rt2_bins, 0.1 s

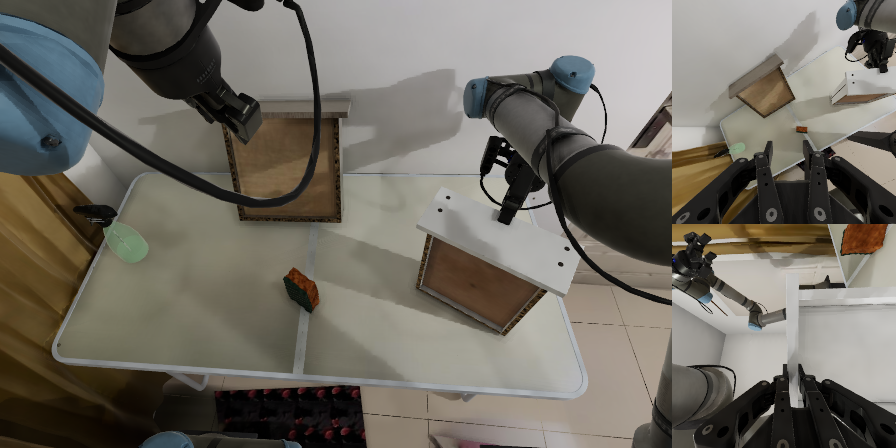R 404 -243 294, -87 50 1, -1 0 -100, 15. L 359 169 559, 39 0 -92, -49 -85 -21, 50. Camera 5 -1 853, 57 8 -82, 5 -100 -7

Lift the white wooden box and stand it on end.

0 128 128 127 129 129 128 254 128 128 128 128 128 128 109
